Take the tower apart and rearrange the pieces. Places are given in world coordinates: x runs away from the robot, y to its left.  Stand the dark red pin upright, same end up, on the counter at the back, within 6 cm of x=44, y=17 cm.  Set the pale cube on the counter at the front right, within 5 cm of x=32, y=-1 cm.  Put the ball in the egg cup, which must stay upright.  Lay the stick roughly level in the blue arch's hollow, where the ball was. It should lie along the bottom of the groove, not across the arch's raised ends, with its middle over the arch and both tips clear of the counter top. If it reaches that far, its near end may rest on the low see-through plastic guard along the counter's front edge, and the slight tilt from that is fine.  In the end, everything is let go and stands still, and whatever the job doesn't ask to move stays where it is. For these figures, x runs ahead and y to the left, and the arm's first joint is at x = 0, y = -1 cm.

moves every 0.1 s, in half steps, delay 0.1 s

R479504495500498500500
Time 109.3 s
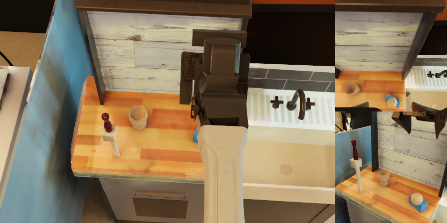C561 R525687368503567574600498497074

R458506487502496501500
R424512474503486503495
R403524462503478503495
R384546449499468504487
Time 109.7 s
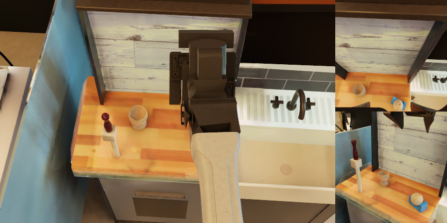C561 R516684367498563578600499504069

R372556447497464503489
R369560446497462501487
R369558446498460499493
R386556452497466497500
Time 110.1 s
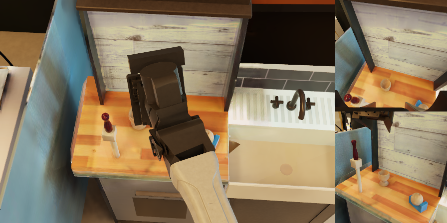C561 R493687360477558578596501528046

R399556456498470495500
R426554468496484494500
R447558475492492493500
R477556488488502492500
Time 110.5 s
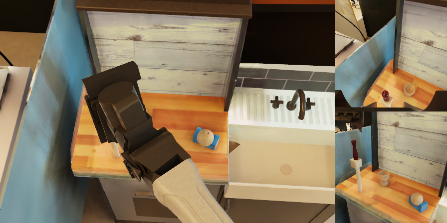C561 R475688355462553575589500545046

R496556492489504490500
R506550496489504490500
R505548493491502490500
R503548492490502492500
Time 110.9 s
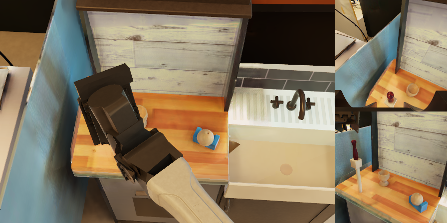C561 R473689354463554576590500544046

R503548492490500492500
R502540494490500492500
R501524496493500495500
R501510496
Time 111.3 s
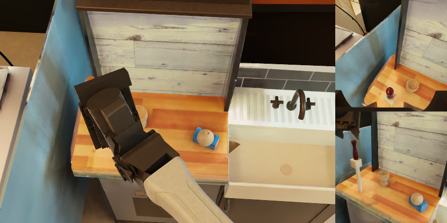C561 R473694354465558574590499544046

R501506496
R501504496
hold
hold
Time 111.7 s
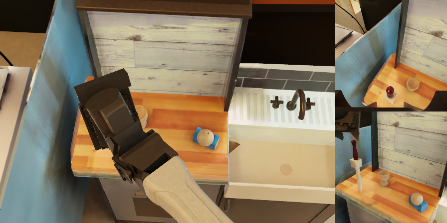C561 R473695354465558573590499544046

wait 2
R496508511
R493518521
R488524530
R488526528
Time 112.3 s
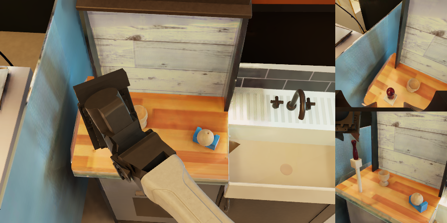C561 R472696355465559573590499544046

R491520525
R494514523
R495510520
R494510517
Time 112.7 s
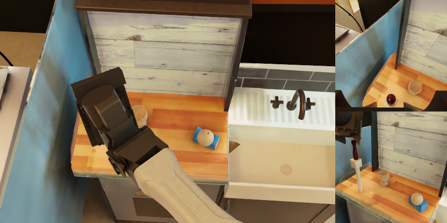C561 R470700358466559573590499543046

R493510519
R495510520
R495510520
R499506515
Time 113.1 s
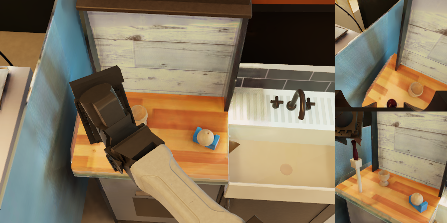C561 R469701360466559573590499543046

R499502510
R501500509
R501500509
R501498509
R501500509
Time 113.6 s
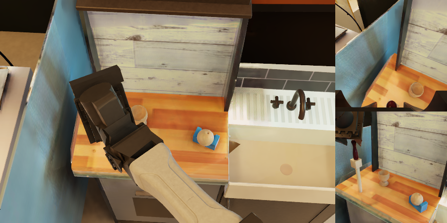C561 R469702360466559573590499543046

R500500506
hold
hold
hold
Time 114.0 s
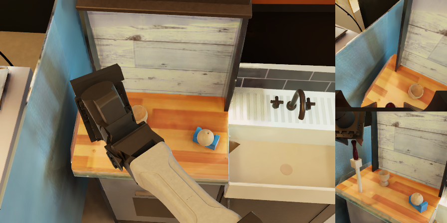C561 R469702361465559573590499544046

hold
R499498502500502500463
R499498502500502500463
R499498502500502500478
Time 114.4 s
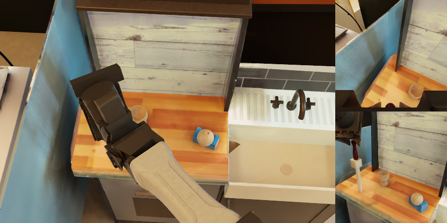C561 R469702361465559573590499544023

R500496500500500500495
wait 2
R500490500502500501504
R501484498503500503500
R501472496506500506500
R504462495510500508500
R512448496513500511500
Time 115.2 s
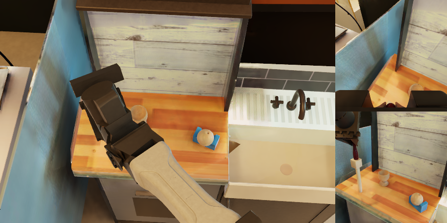C561 R469702361465559573590499544014

R520438496515500512500
R545456511512504508500
R561476526509506503500
R557490524506506500500
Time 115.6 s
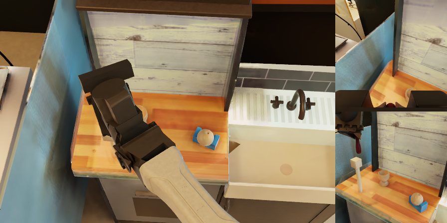C561 R474696363465553577591501541014

R552504527506506500500
R553514531506508500500
R563522539507512498500
R541520523503508497500
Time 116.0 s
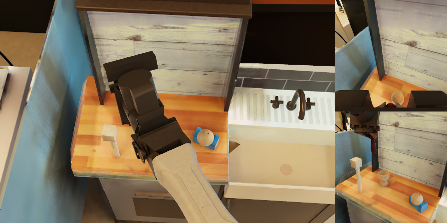C561 R484696370471550582594500533014

R533534526499508496500
R531546538499510497500
R544556551497516497500
R536570549493518495500
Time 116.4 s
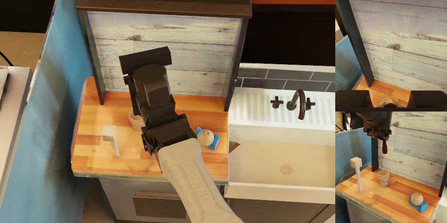C561 R491699377477548585596499526014

R523572550492518497500
R516574550492520497500
R505576546492522499500
R493570544491524501500
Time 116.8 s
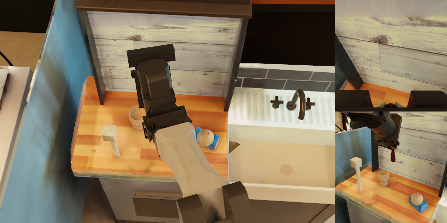C561 R493711386485551584598498519014

R482562547493526502500
R480526538499520502500
R469512540503518503500
R463512546502520505500
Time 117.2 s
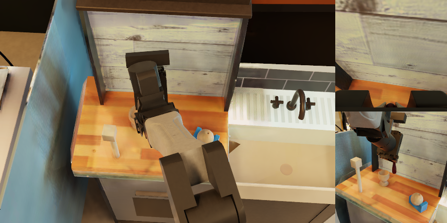C561 R492725391494559581600497509014

R458524549501522504500
R470518532501516504500
R477512524503514503500
R477506524505510504500
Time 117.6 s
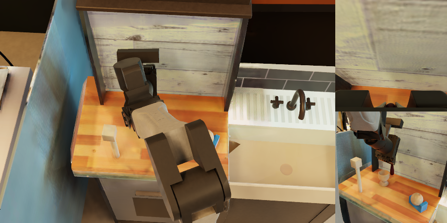C561 R487731395500561579600497502014

R470510525505508504500
R469510521505506504500
R476502519506506502500
R481496517508504503500
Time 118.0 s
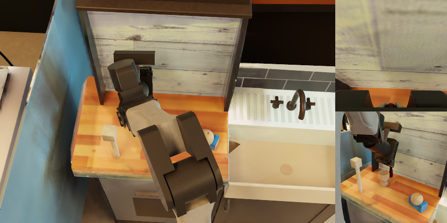C561 R485736397502562579600497499014

R486494516508504503500
R488498515507502505500
R488506511
R489510507
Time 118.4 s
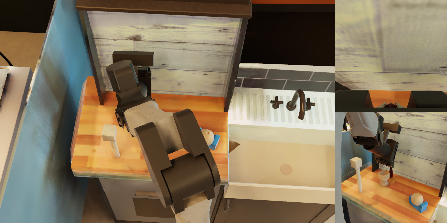C561 R484737398503560580600498498014

R490514503
R492510499
R494508498
R494506498
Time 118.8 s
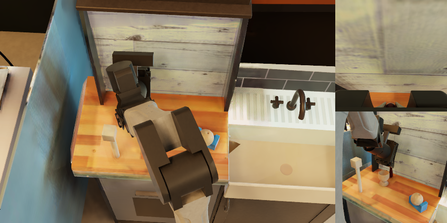C561 R484738399503559581600498498014

R494506498
R494506498
R495506496
R495506496
R495504496
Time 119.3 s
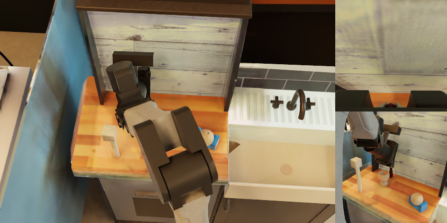C561 R484738399502559581600499498014

R497504497
R499504497
hold
hold
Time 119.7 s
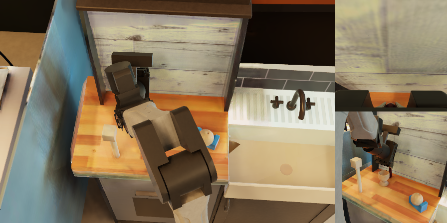C561 R483738399502559581600499498014

hold
hold
R501500498499500497524
R501500498499500497524
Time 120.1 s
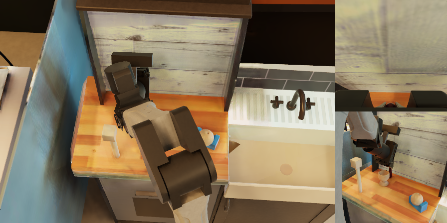C561 R483738399503559581600499498018

R501500498500500500516
hold
hold
hold
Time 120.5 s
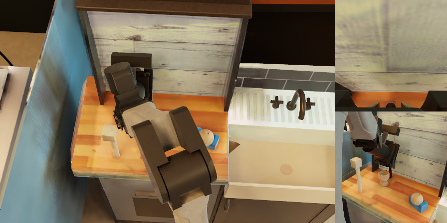C561 R483739399503559581600499498037

hold
R502488505502500501500
R502478507505500504500
R504456512509500505500
R505432515514502507500
R505416498513490507500
R508402482511480504500
R509404467508462501500
R508416460508446496500
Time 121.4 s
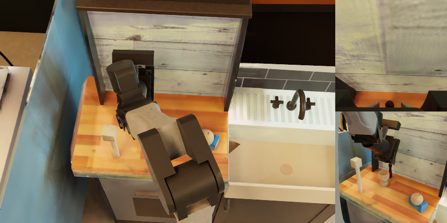C561 R484731397498557582600500502037

R505430451505430493506
R499436442501422490506
R494436439501416490507
R488430438505412491500
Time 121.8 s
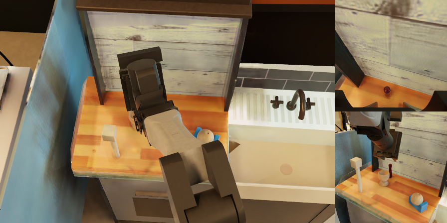C561 R487724389477560577595498530044

R484430437506410494507
R482430436506408494505
R476424443510408495507
R473408457517410500500
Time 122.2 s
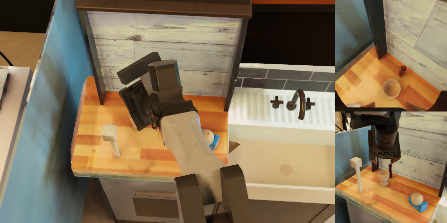C561 R488722375454571553576501565053

R463406460521410501500
R459414460520410503500
R452434468520418503500
R446456479520424505500
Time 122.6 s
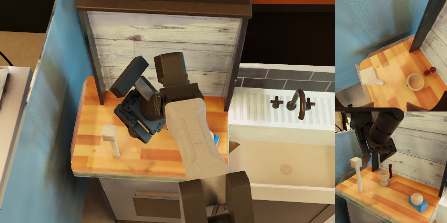C561 R485715363438574525543506590056

R443480487518442504500
R444492491515458505500
R460484501515476505500
R477480507511486506500
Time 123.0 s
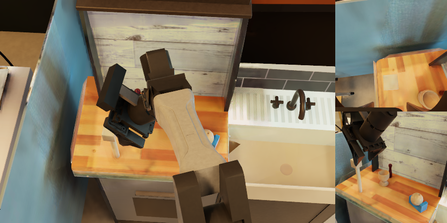C561 R477715358433574508517504599056

R487480512511492506500
R491480514509494505500
R492480512509496505500
R492480512509496505500
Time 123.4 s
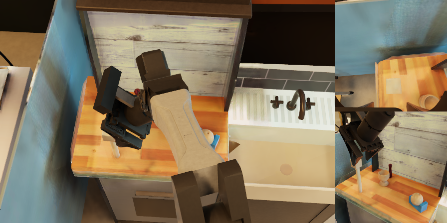C561 R476715358433574507514503599056

R492480512507496505500
R493482513508498503500
R495486509
R499496502
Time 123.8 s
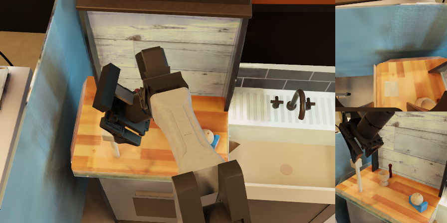C561 R475713359431572508512500599056

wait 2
R487510502
R478520503
R475530500
R486540491491502497500
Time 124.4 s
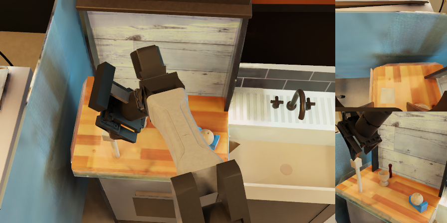C561 R472712361429570511510495599056

R494548487487504493500
R499548485487504493500
R500548483486506493500
R500548481486506493500
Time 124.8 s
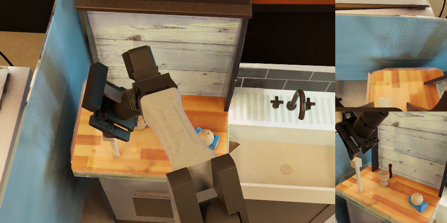C561 R468714363429569511509493599056

R500550481486506493500
R500550481486506493500
R505546480486506491500
R509542480488506492500
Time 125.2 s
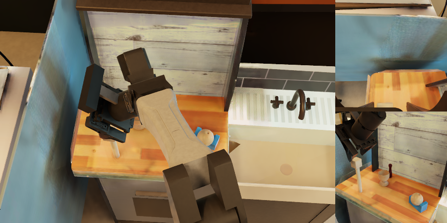C561 R466716363429569510509494599056

R513538481488506492500
R515536482487506493500
R515534482487506493500
R515534482487506493500
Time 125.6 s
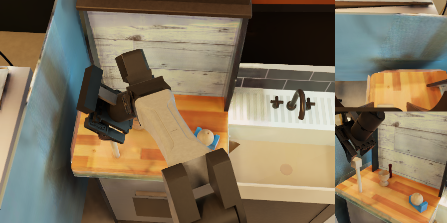C561 R466717362429570510509495599056

R511528487491504495500
R509518493495504496500
R505508498
hold
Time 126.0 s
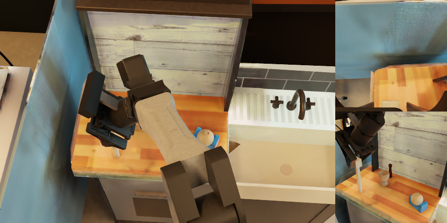C561 R467721360431572508511499599056

hold
hold
hold
R500498500500498500462
R500498500500498500462
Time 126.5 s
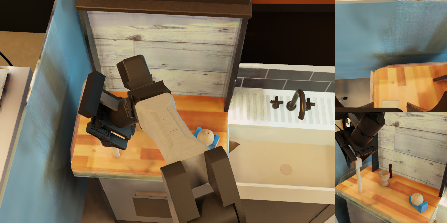C561 R467721360431572509511499599048

R500498500500498500477
R500498500500500500493
R498498499500498500493
R498498499500498500493
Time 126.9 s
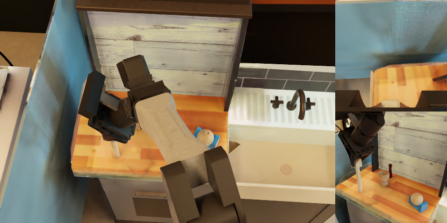C561 R467721360431572508511499599025

R499492502502500501490
R499486502504500501490
R499476502508500503490
R499464502511500504504
R499448502517500506500
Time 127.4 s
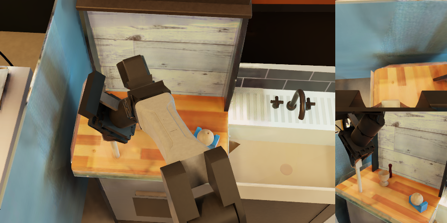C561 R467721360431572508511499599025

R499430502522500510490
R527440490518504508490
R554462479513510507490
R550482477505508504504
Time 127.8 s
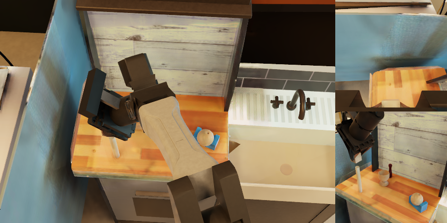C561 R469714360430570514513493599025

R555494475501516503500
R559498472501522504490
R557496471502524505490
R561496477502530505490
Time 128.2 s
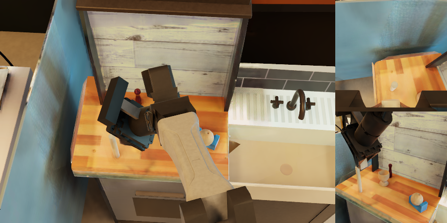C561 R479716355432570520522494597025

R567500479501536504504
R559502483499532504500
R562506486499534504490
R567512485499538502490
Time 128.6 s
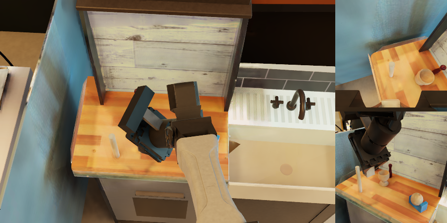C561 R490717351435570530538496592025

R557510488499532502490
R560512491499534502504
R568516494499538502500
R558514493500532500490
